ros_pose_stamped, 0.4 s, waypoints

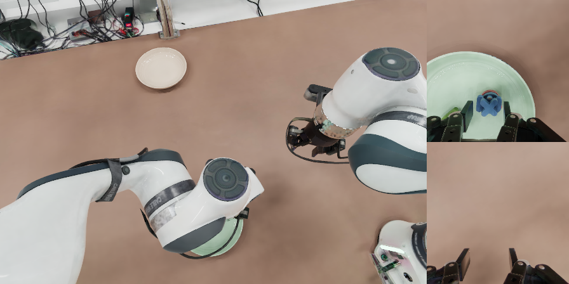R 308 -296 136, 0 0 -100, -49 -87 0, 52. L 203 -34 60, 0 0 -100, -44 -90 0, 40. Camera 141 1 747, 38 -8 -92, -22 -98 0
right_pose: {position: {x: 0.3080, y: -0.2959, z: 0.1365}, orientation: {x: -0.967, y: 0.255, z: 0.002, w: 0.001}}
right_gripper: {position: 0.0523}
left_pose: {position: {x: 0.2033, y: -0.0337, z: 0.0599}, orientation: {x: 0.974, y: -0.228, z: 0.000, w: 0.002}}
left_gripper: {position: 0.0399}

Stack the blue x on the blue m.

right_pose: {position: {x: 0.3079, y: -0.2958, z: 0.1365}, orientation: {x: -0.968, y: 0.251, z: 0.002, w: -0.001}}
left_pose: {position: {x: 0.2009, y: 0.0189, z: 0.1115}, orientation: {x: 0.974, y: -0.227, z: 0.002, w: 0.003}}
left_gripper: {position: 0.0392}
